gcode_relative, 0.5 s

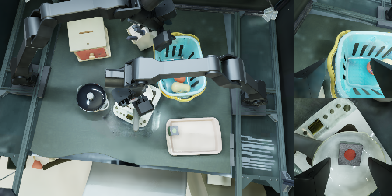R -49 9 90, -6 15 -99, 85 53 3, 51. L 175 -109 205, 13 -69 -71, -96 -26 7, 60. Camera -237 -57 859, 23 2 -97, 9 -100 0

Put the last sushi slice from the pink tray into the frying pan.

T1 G91 G1 X-51.4 Y-94.6 Z9.6 A7.9 B-6.0 C29.4 S50.8
T2 G91 G1 X0.0 Y0.0 Z0.0 A0.0 B0.0 C0.0 S61.3
